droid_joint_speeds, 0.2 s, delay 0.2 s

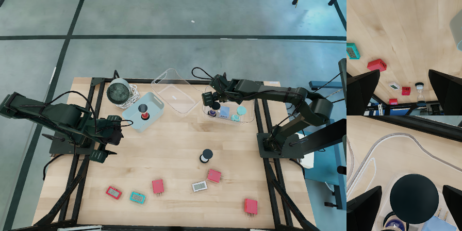R joints -29 89 58 -36 20 38, 228 -194 105, 48 15 -86, 29 -96 0, 65. L joints -13 55 53 -62 0 0, -53 251 174, -10 -41 -90, 97 -25 0, 69. Camera -262 24 935, 41 0 -91, 2 -100 1

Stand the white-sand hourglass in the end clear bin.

[0.68, -0.18, 0.17, -0.57, -0.06, 0.40, 0.17, 0.00, 0.00, 0.00, 0.00, 0.00, 0.00, 0.12]
